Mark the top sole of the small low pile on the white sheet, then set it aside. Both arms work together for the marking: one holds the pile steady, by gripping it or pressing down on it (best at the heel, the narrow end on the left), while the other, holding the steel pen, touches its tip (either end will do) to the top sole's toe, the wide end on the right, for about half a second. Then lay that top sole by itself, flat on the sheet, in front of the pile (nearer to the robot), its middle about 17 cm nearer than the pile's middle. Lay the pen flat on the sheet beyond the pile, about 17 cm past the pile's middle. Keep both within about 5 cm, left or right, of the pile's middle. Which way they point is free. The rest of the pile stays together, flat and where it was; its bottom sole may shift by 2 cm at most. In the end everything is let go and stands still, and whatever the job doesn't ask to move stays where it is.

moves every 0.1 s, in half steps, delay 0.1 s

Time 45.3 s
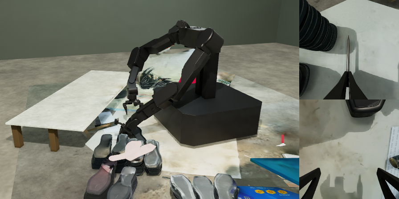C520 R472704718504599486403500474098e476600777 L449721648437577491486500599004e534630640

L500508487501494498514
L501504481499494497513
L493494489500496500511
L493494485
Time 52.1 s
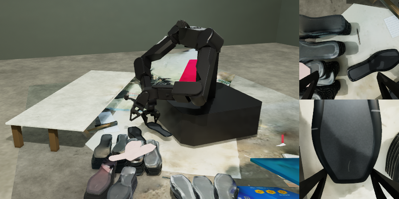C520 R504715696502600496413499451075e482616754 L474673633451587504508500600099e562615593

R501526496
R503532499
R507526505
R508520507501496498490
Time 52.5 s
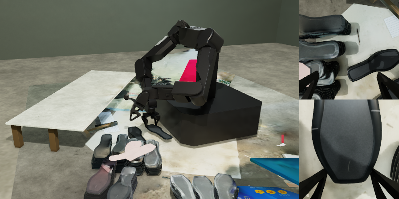C520 R504719695501600495413499451075e484618752 L474673633451587504508500600099e562615593

R509518505501492498490
R509518503501490498490
R511516500501490498490
R510512502501492498490
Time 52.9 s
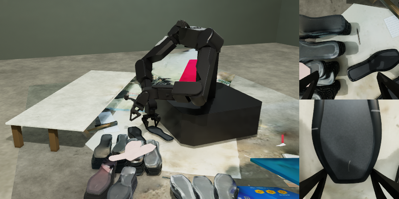C520 R504722696502600495415499447075e485619750 L474673633451587504508500600099e562615593

R508512503
R509512503
R511510504
R512508507
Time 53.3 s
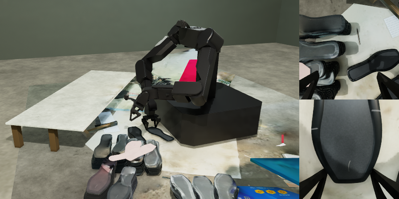C520 R504724696502600495416499445075e485619748 L474673633451587504508500600099e562615593

R513506505
R513506505
R513504505
R513504505
R513504505
R511504504
R511502504
R510502502
R508502503
R508502503
R506500502
R506500502
R506500500
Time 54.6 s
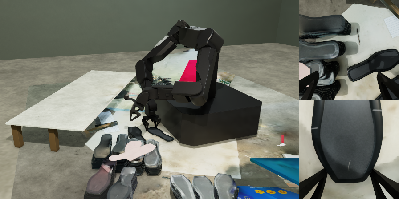C520 R504725697502600496416499445075e486619748 L474673633451587504508500600099e562615593

R504500500
R504500500
R504500500
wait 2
R503498499500500500516
R503498499500500500516
R503498497498500499515
R488494491
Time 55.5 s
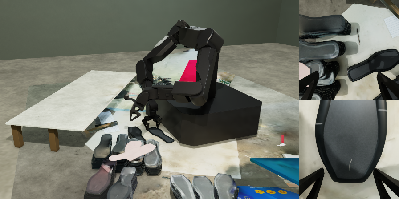C520 R506725698503600497417501444086e486620748 L474673633451587504508500600099e562615593

R488494491
R488494491
R488494491
R484496492
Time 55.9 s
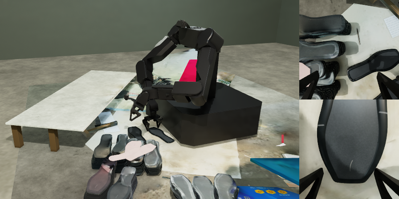C520 R507725698504600497417501444089e486620748 L474673633451587504508500600099e562615593

R483496494
R482474496
R482452496
R488424493
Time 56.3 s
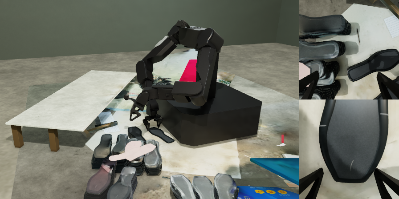C520 R508724698503600497418501443089e485619749 L474673633451587504508500600099e562615593

R480402491
R468396484496500500508
R462398482496500500508
R462418482497502503508
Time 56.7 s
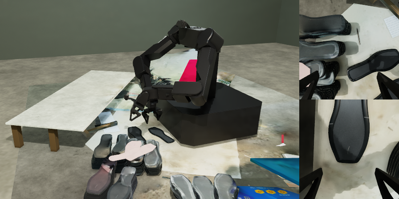C520 R506708697504600498418502443093e480612754 L474673633451587504508500600099e562615593

R469436486
R482466496
R485484499
R485492501
